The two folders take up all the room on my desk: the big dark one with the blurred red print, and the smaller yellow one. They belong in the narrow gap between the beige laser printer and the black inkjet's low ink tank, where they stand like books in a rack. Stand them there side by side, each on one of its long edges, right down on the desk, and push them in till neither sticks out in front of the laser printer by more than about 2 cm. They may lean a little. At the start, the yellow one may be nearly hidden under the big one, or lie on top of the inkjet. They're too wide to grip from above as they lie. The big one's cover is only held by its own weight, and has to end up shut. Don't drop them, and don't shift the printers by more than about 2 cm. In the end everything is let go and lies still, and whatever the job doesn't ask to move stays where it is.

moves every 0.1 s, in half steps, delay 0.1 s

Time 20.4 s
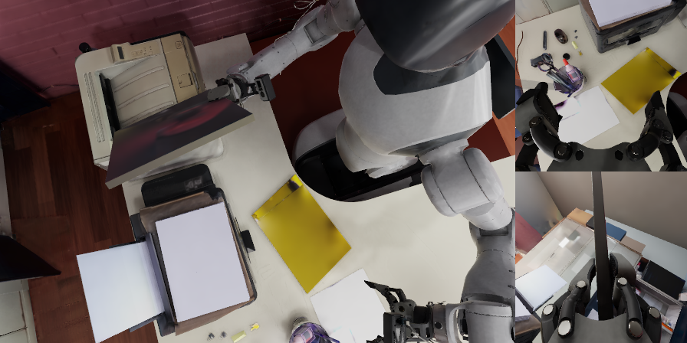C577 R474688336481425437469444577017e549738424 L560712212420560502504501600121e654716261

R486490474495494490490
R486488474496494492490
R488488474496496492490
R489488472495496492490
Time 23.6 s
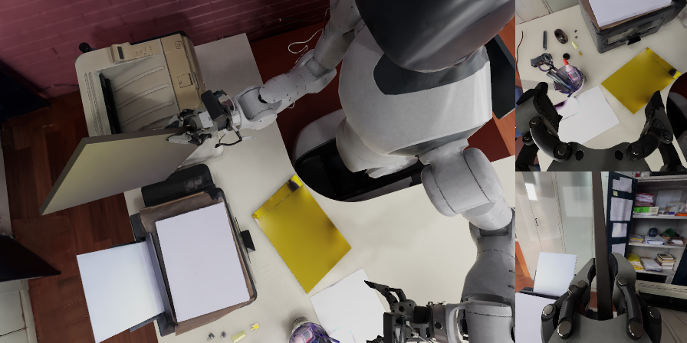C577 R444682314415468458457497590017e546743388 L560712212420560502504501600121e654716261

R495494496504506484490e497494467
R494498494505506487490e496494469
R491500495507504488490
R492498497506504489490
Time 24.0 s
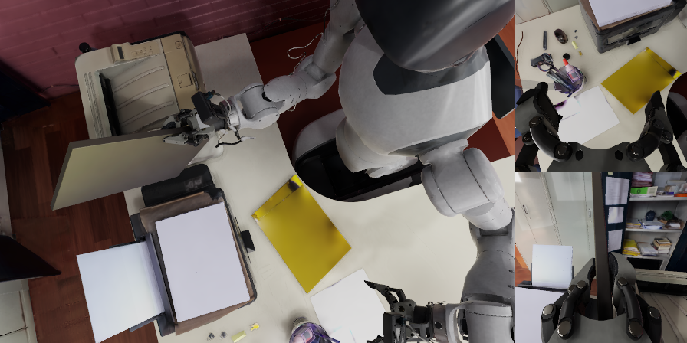C577 R442683313410481462461499592017e544741382 L560712212420560502504501600121e654716261

R495496496505504493490
R497496497505504493490
R497500497505504491490
R498502495506504489490
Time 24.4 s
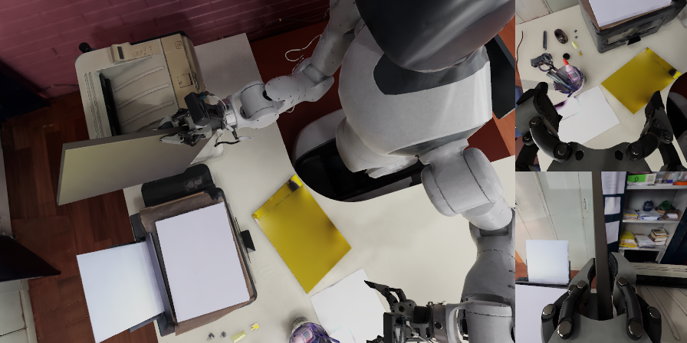C577 R440684314407490465464499593017e542740379 L560712212420560502504501600121e654716261

R496500494507504492490
R496500494507504492490
R498502495505502491490
R499502496506502489490
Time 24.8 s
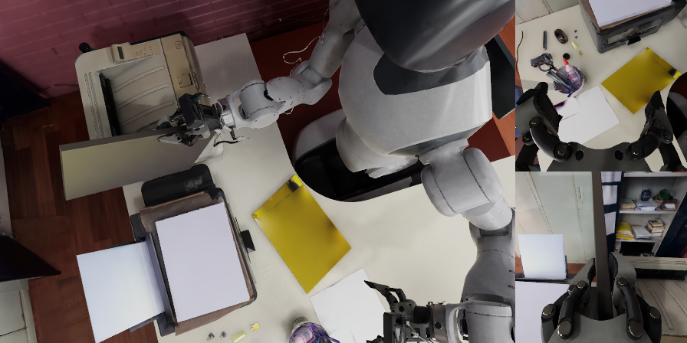C577 R439685314405498468468499595017e540738376 L560712212420560502504501600121e654716261

R498502499507506488490
R497500501507506488490
R500502500507506488490
R501502498505504493490e478492501
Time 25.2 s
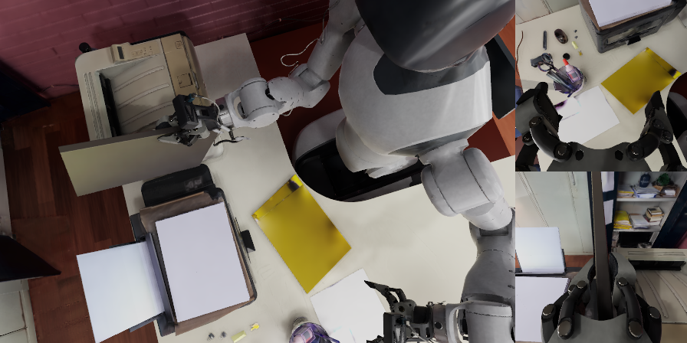C577 R438686315405509472471498596017e538736372 L560712212420560502504501600121e654716261

R501500498504502495490e477492504
R501504498507502492490
R500502500506502496490
R501498496
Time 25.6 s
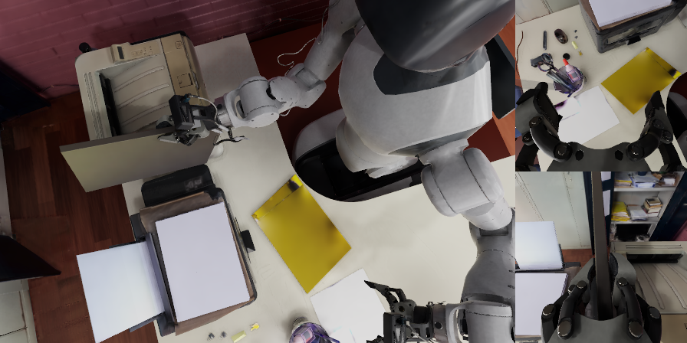C577 R438687316405516474474498596017e535735372 L560712212420560502504501600121e654716261

hold
hold
hold
hold
hold
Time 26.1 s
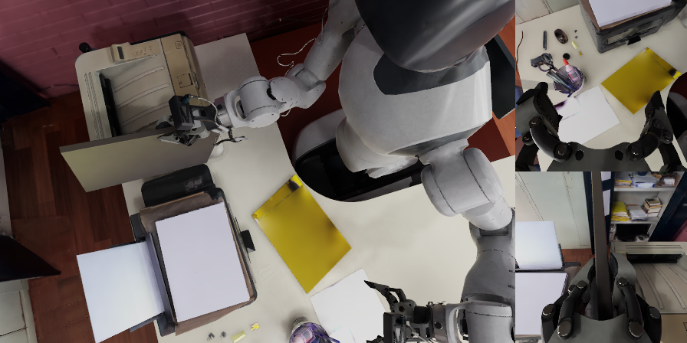C577 R438687316405515474474498596017e535735371 L560712212420560502504501600121e654716261

hold
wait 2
R492508505501502496490 L500512500499498497479
R483514511503504492490 L497524501498496493479
R479518518503506491490 L494530504501496492486e523478508
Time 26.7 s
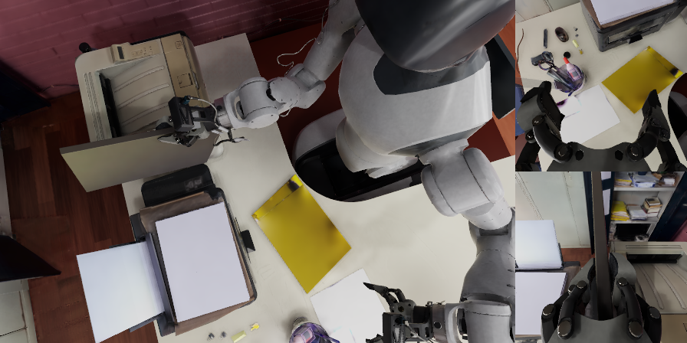C577 R438688316405517475474497596017e534735371 L561714211421561501503502600108e655716262

R481514517501506492490 L496526505500496494500e532466505
R487512512500504494490 L501530504499496491479
R490508509500502494490e485496505 L498530506499496491479
R490508509502502494490e485494507 L496530505501496492486e520474503
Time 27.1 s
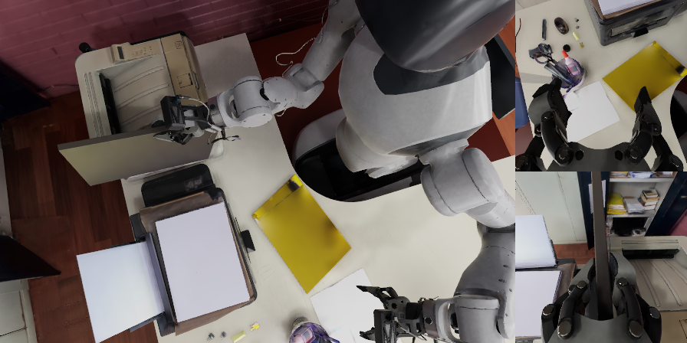C577 R435691318405522478477497597017e533734371 L560719212424565498499503600088e658712263

R488508510501504496490 L496530505500496494500e525468501
R488508509501504496490 L501536504500496489500
R488510510502504494490 L498534506500496489500
R490508511502502494490 L496530505499496491500
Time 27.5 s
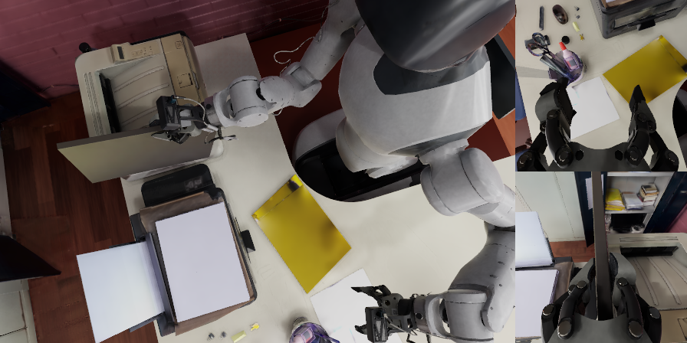C577 R433692320405525480478496598017e531733371 L560725212428569495495503600080e661709263

R493506508 L496520505e509488499
R494508504499502496490 L496520505499498496478e510484497
R493512502 L499530504499496491478
R493514502 L496532505499496491486
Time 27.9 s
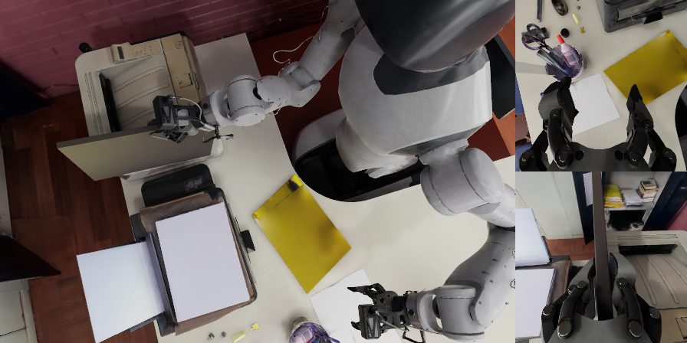C577 R431694321406528481479495598017e530733371 L559730212432573492493504600066e662707263

R494514500499500497490 L495530507499496491500
R496520501 L494528506498496493500
R495520502501500496490 L494528506500496494500
R495520502 L494528504500496494500e501494492
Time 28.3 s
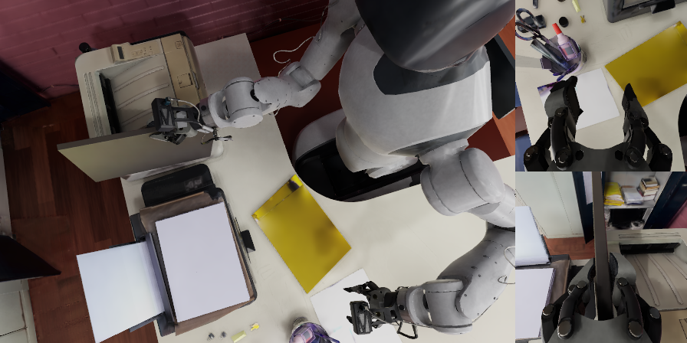C577 R430696320406528481479496598017e530733372 L559736212437576489489505599059e662708263

R495514502499500496490 L497520503e503492491
R496516501 L498522506500498494478
R495516502501502496490 L497528503499496491478
R496518501 L496530505499496491486
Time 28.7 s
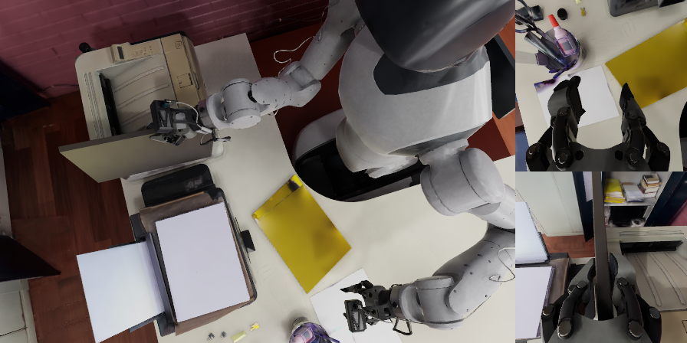C577 R429699320407530481479495598017e531733372 L558741212440579487486506599045e662707262

R496518501499500496490 L495530507499496491500
R496518499 L495530507499496491500
R495518502501500496490 L494530506499498491500
R495518502 L494528504500498494500
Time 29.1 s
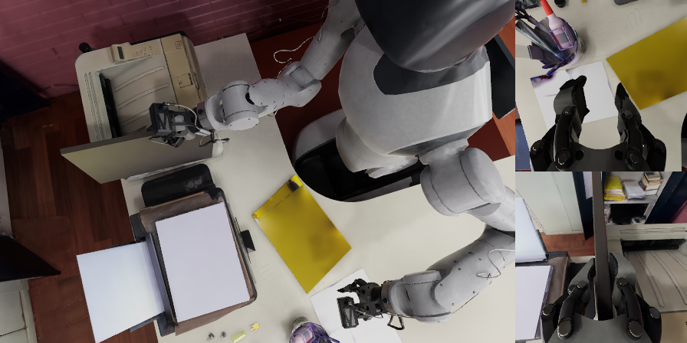C577 R429702320407532481479495598017e531733372 L558747213446582484483508598037e661707260

R497516503499502496490 L497522503499498496500
R496516501 L499524502500496494479
R496516501499500496490 L497526501500496494479
R496518501 L497530503499496491486
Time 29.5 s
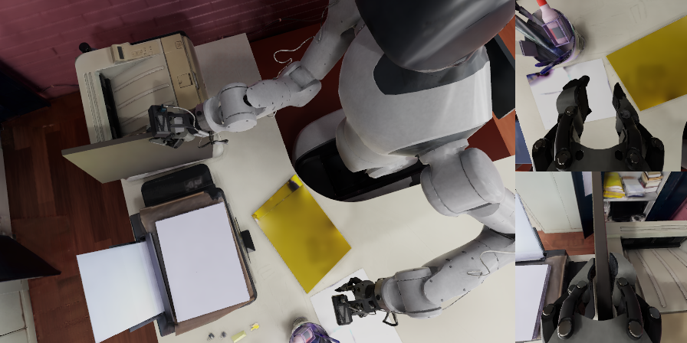C577 R428704320407533482479495598017e531733372 L557752213450585482481509598025e660708258

R496518501501500496490 L497532503499494491500e495494479
R496520501 L496532505499496491500e494494476
R495518502501502496490 L497532503499496491500
R495518502499502496490 L497530503501496492500
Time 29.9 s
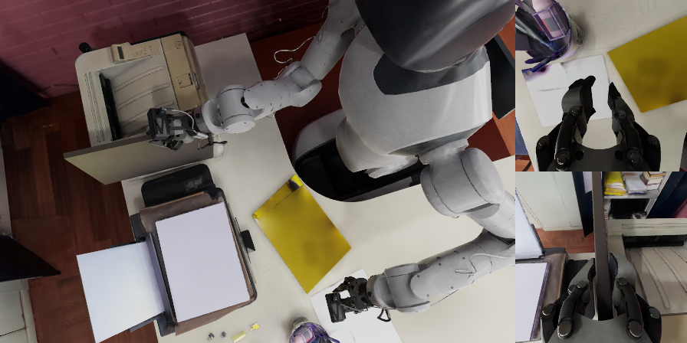C577 R427707319408535482479495598017e531733372 L556758214456587479478512597017e658708255

R495514502 L497522501500498494500
R496514501499500496490 L497524501500498494484
R496514499 L497528501498496493484
R496516501 L497530501499494491493
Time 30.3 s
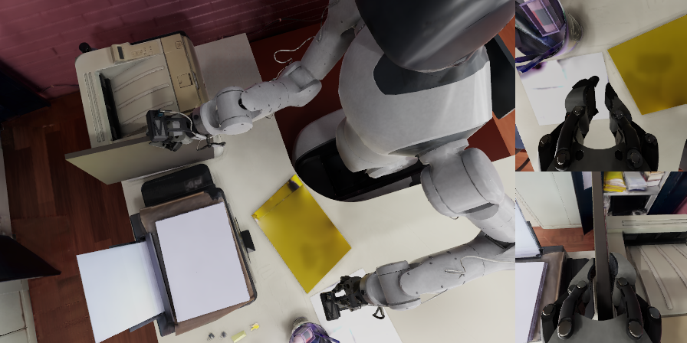C577 R426710319409537482479495598017e531734372 L556763214460589478476513596004e656708252

R496516501499500496490 L497530503499496491500e488494474
R496520501 L497530503498496493500e489492472
R496518501 L499532504499496491500
R496514501501500496490e493500508 L497532503501496492500
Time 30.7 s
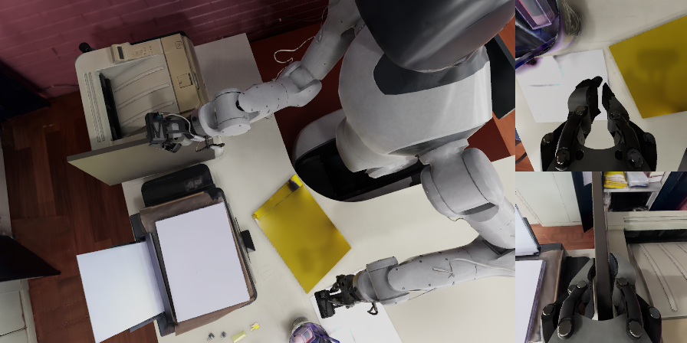C577 R425713319409538482479495598017e531734372 L556769214466591476472515595000e654708248

R497514501e493500508 L496522501
R496514501 L498522499499498497500
R496512499499500497490 L499526497
R496518499 L496530499499498496500e488498485
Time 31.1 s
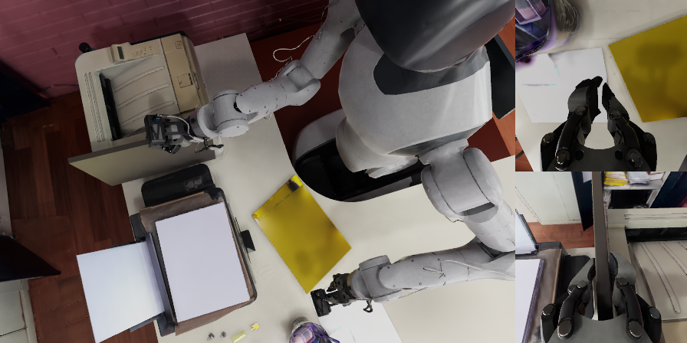C577 R424715319410540482478495597017e531734373 L555774214470592475471516594000e651709246

R496520501499500496490 L496530499e487500483
R493520502 L494530498
R493520502501502496490 L496532499501500498500
R495514502 L498524499499498496500
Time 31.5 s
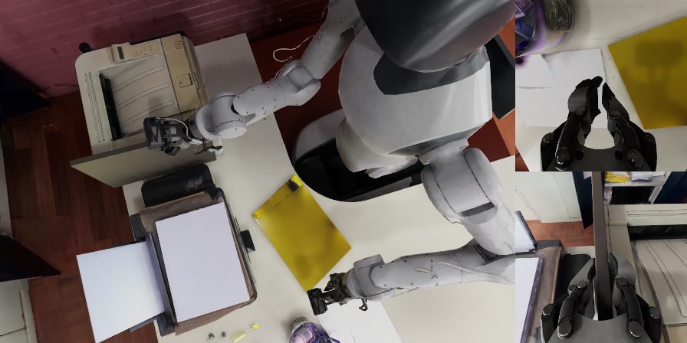C577 R423718319411541482478495597017e531734373 L554780214472592474471517594000e649710244

R496514501501500496490 L496522499
R496514501 L496524499
R496516501499500496490 L497526497
R495514502 L499524497
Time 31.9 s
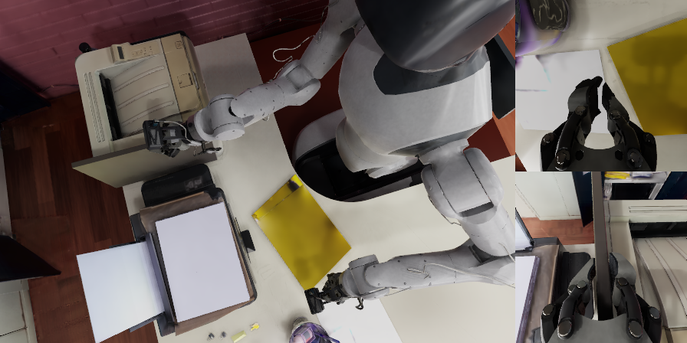C577 R423721318411543482478494597017e531734373 L554784214473593474470518594000e647711244

R495514502 L497520497
R496510501499502497490 L498520499
R497512501 L496518499
R497510501501500496490 L498516499
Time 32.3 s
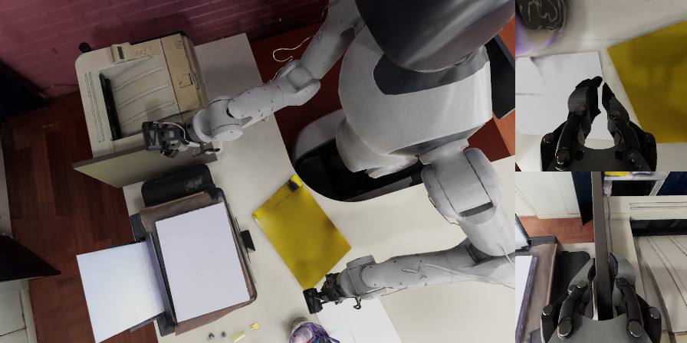C577 R422724318412544483478494597017e530734373 L553789213473593474470518594000e646713244

R496508501 L498514499
R497506501 L500510500
R497506501 L498508499
R497508501 L498508499
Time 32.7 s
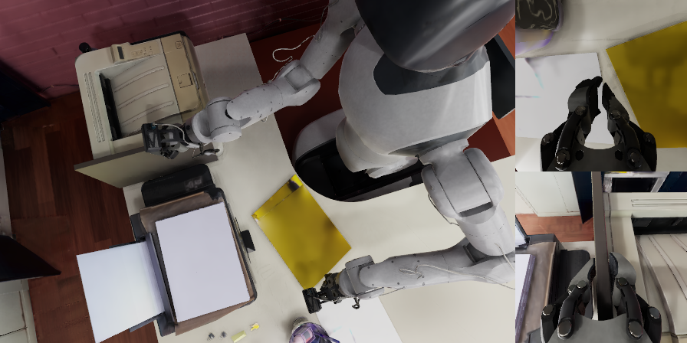C577 R421725318412545483478494597017e530733373 L553791213473593474470518594000e646714244

R497510501499502497490 L498510499
R497512501 L500508500
R497512501499500496490 L498508499
R498508499 L498508499
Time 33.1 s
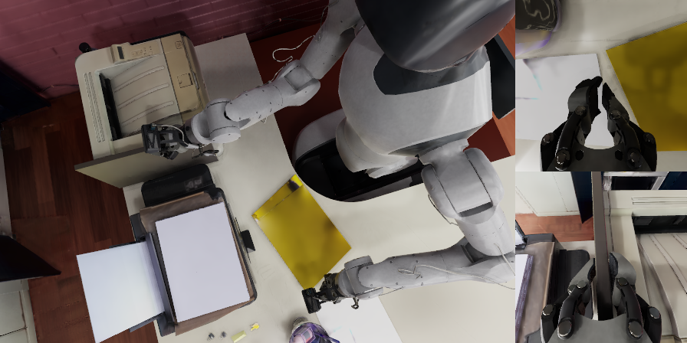C577 R421727318413546483478494597017e530733373 L553792213473593474470518594000e645714244

R497506501 L498508499
R497506501 L500508500
R496508501 L499508502
R496510501499502496490 L499508502
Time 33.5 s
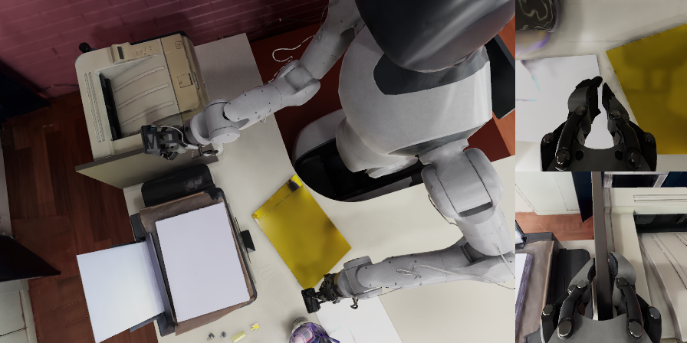C577 R420728318413547483478494597017e530733373 L553793213473593474470518594000e645715244

R497510501 L498506499
R500510500e494498506 L498506499
R500512500e495500507 L498508499
R500512500 L500506500
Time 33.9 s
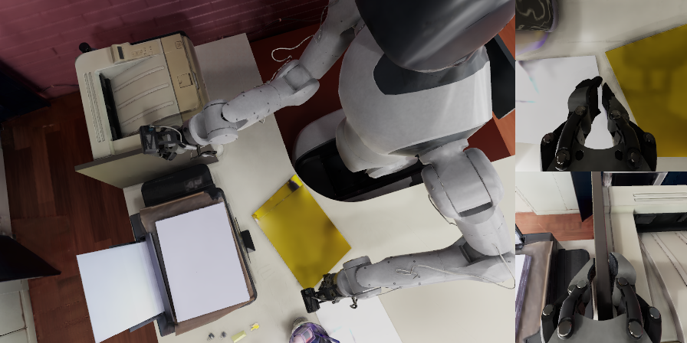C577 R420729318413547484479495598017e529733373 L553794213473593474470518594000e644715245

R500510500
R502510501
R502510501
R502510501
R502510501
R502510501
R502510501
R502510501
R502510501 L500504500
R502510501 L500508500
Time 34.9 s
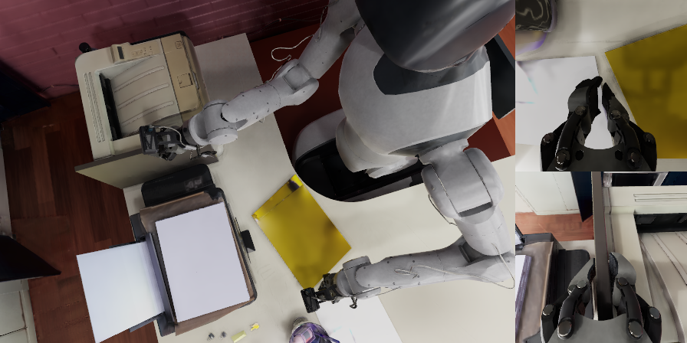C577 R419729318413547484479495598017e529733373 L553795212473593474470518594000e644715245

R502510501 L499508502
R502510501 L497504501
R502510501 L498504499
R502510501 L498506499
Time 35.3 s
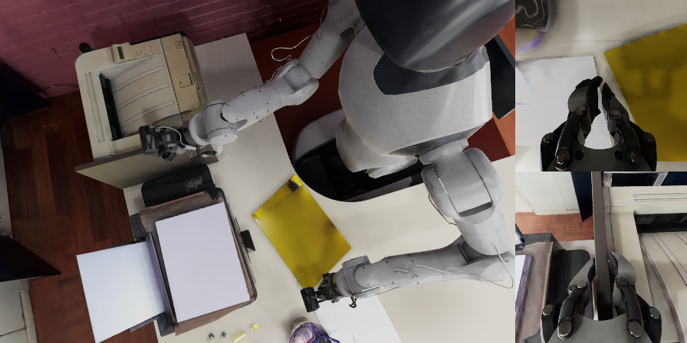C577 R419729318413547484479495598017e529733373 L553796213473593474470518594000e644716245

R502510501 L500506500
R502510501 L500506500
R502510501 L498506499
R502510501 L498506499
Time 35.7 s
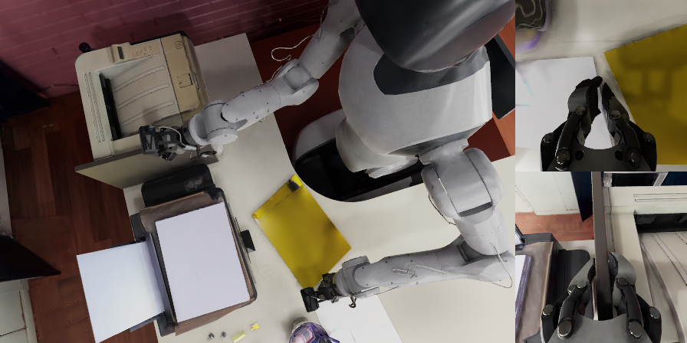C577 R419729318413547484479495598017e529733373 L553798213473593474470518594000e644716245

R502510501 L498506499
R502510501 L500506500
R502510501 L499506502
R502510501 L500506500
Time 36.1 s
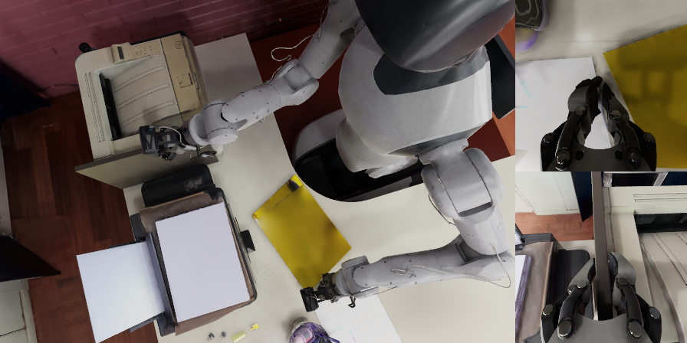C577 R419729318413547484479495598017e529733373 L553799212473593474470518594000e643717245

R502510501 L498506499
R502510501 L500500500
R502510501 L500500500
R502510501
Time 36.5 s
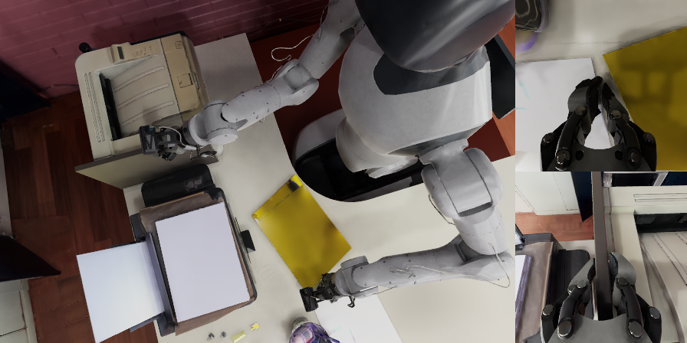C577 R419729318413547484479495598017e529733373 L552799212473593474470518594000e643717245

R502510501
R502510501 L494500511
R502510501 L486500520503500499500
R502510501 L481498529506500500500
R502510501 L481498529506500500500
R502510501 L480498527
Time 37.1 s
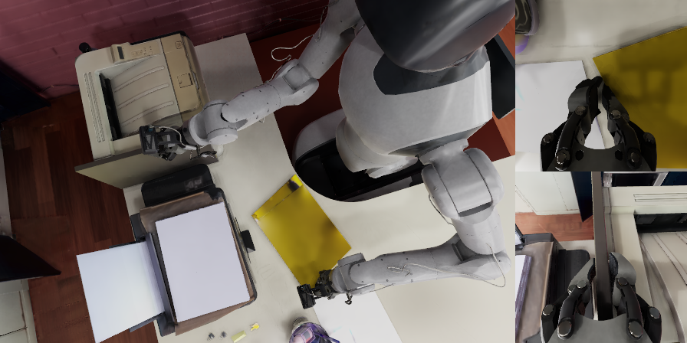C577 R419729318413547484479495598017e529733373 L550799216474593475470516594000e641718246

R502510501 L479500529504500499500
R502510501 L480500531507500498500
R502510501 L482500527
R502510501 L480500527
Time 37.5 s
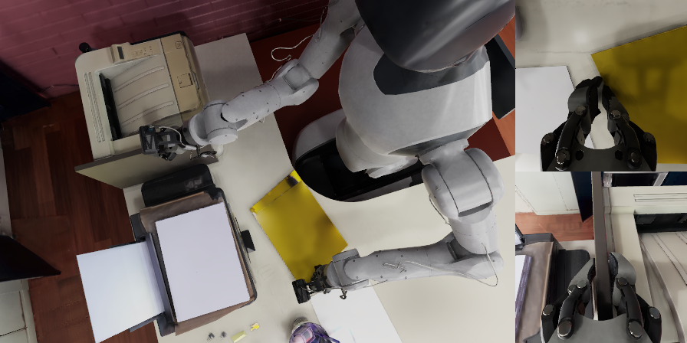C577 R419729318413547484479495598017e529733373 L547799220475594478470514594000e638721246

R502510501 L482500527504500499500
R502510501 L480500531507500498500
R502510501 L481498529506500500500
R502510501 L482500527
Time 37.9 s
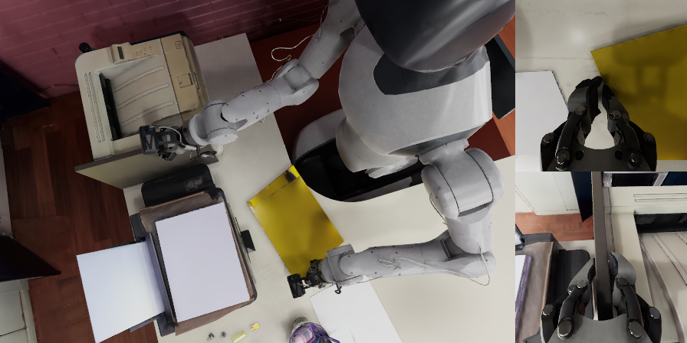C577 R419729318413547484479495598017e529733373 L543799225475595480470512595000e636723247

R502510501 L484500526504500499500
R502510501 L482500525
R502510501 L483500524504500499500
R502510501 L486500520
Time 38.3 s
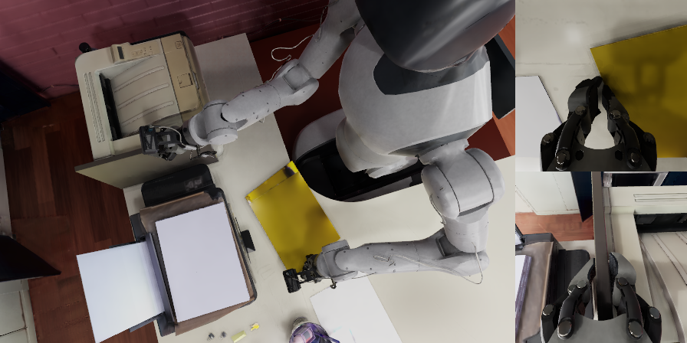C577 R419729318413547484479495598017e529733373 L540799230475595483470509595000e633725248

R502510501 L489500519505500498500
R502510501 L489500517
R502510501 L490500516
R502510501 L491502514
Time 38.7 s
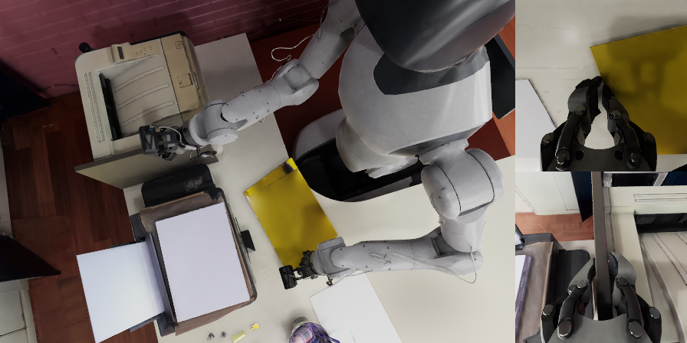C577 R419729318413547484479495598017e529733373 L538799233476596485470508595000e631726248

R502510501 L493502514503500499500
R502510501 L493500512e492496486
R502510501 L494500511e493494485
R502510501 L495500507
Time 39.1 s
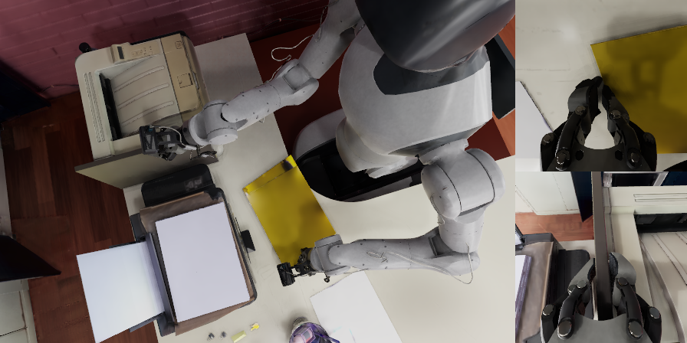C577 R419729318413547484479495598017e529733373 L536799235477596486469507595000e629727248

R502510501 L495500509502500501500
R502510501 L495500507
R502510501 L495500509
R502510501 L495500509503500499500
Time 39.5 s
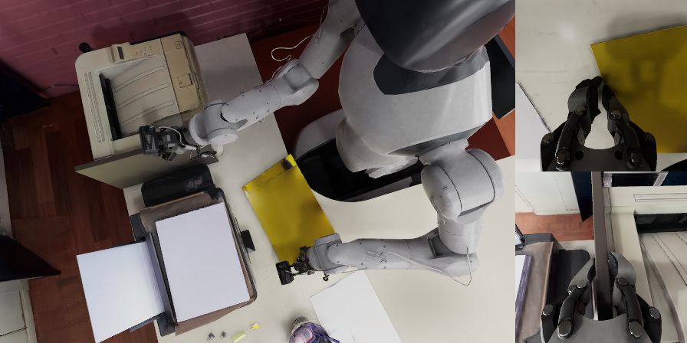C577 R419729318413547484479495598017e529733373 L535799236477596486470506595000e628726247

R502510501 L495502509e491496488
R502510501 L495502509e492494486
R502510501 L495500507
R502510501 L495500507503500499500
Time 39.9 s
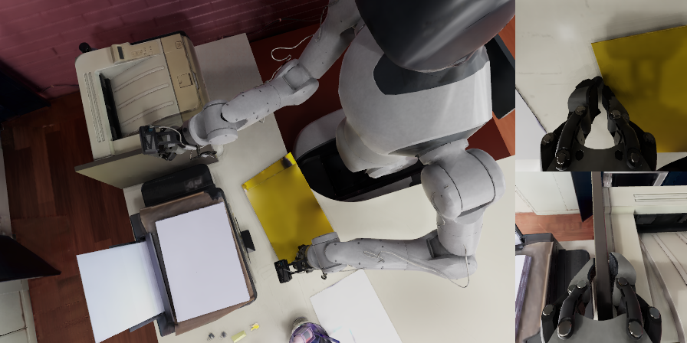C577 R419729318413547484479495598017e529733373 L534799238477596487470505595000e627726245

R502510501 L495500507
R502510501 L495500509
R502510501 L497500508
R502510501 Le500494489
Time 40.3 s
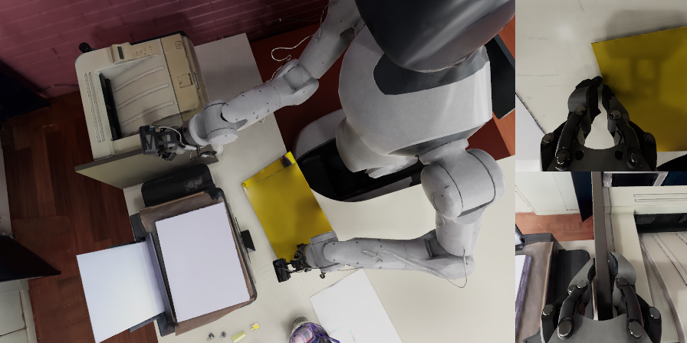C577 R419729318413547484479495598017e529733373 L533799239477597488470505595000e626726245

R502510501 Le500492489
R502510501
R502510501
R502510501
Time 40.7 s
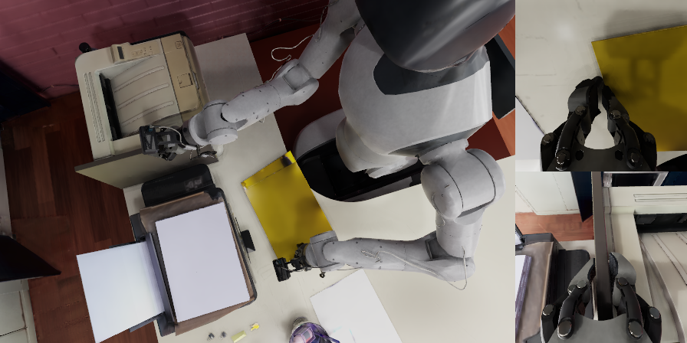C577 R419729318413547484479495598017e529733373 L533799239478597488470504595000e625726244

R502510501
R502510501
R502510501
R500508500 L491498507499500502500
R498506499 L482496515499500504500
R496506499 L475496521500502506500
R496504499 L475496523500502506500
R496502499 L478496520
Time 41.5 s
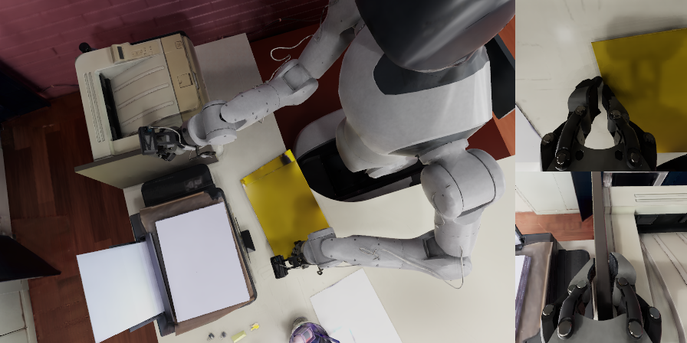C577 R419729318414548484479494598017e529732373 L530799242475596488470504595000e624727245

L477496522499500504500
L479498522499500504500
L480502527501500504500e485504499
L478502526e485504499
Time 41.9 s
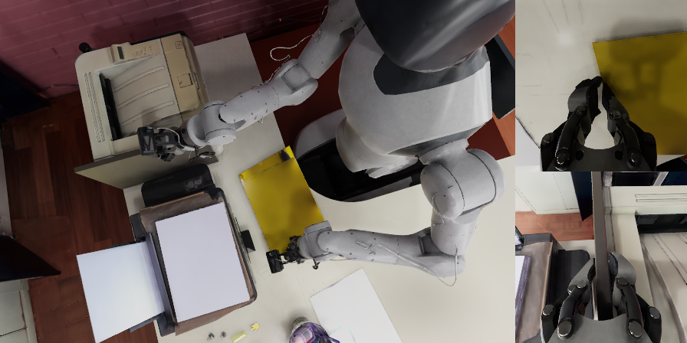C577 R419729318414548484479494598017e528732373 L526798246472595487469504595000e622729247

L479502522499502504500
L479500522
L482500525499500504500
L482500525
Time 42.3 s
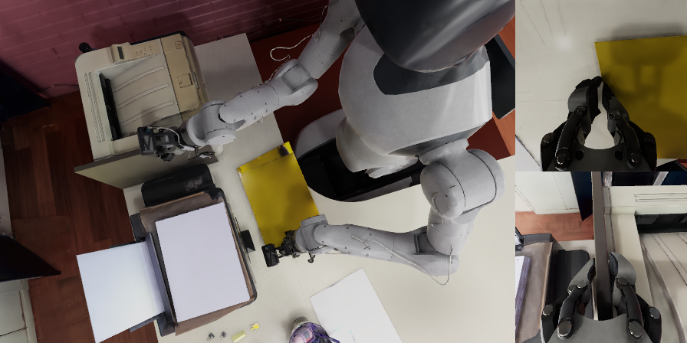C577 R418729318414548484479495598017e528732373 L522798250470594486469504595000e619730247

L482502527501502504500
L480502527
L482502525499500504500
L482500525
